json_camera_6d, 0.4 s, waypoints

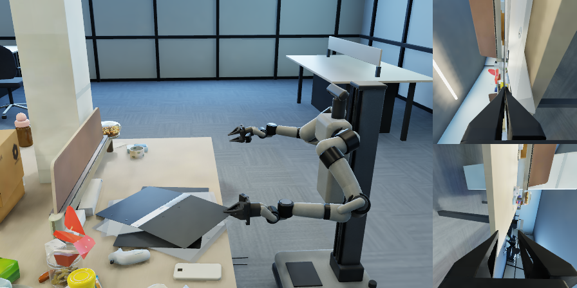R 82 -38 2325, -96 29 -5, -25 -89 -37, 36. L 38 268 1569, -99 5 -14, 0 94 35, 2. Base. Camera 834, 0 -94 -34
{"right": {"position": [0.082, -0.038, 2.325], "rotation": [0.156, 0.342, -0.927, -0.249, -0.894, -0.372], "gripper": 0.036}, "left": {"position": [0.038, 0.268, 1.569], "rotation": [-0.145, -0.349, 0.926, -0.001, 0.936, 0.352], "gripper": 0.002}, "base": [0.000, 0.000, 0.000]}

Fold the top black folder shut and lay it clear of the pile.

{"right": {"position": [0.082, -0.038, 2.325], "rotation": [0.156, 0.342, -0.927, -0.249, -0.894, -0.372], "gripper": 0.036}, "left": {"position": [0.038, 0.266, 1.570], "rotation": [-0.138, -0.347, 0.928, -0.005, 0.937, 0.349], "gripper": 0.000}, "base": [0.000, 0.000, 0.000]}
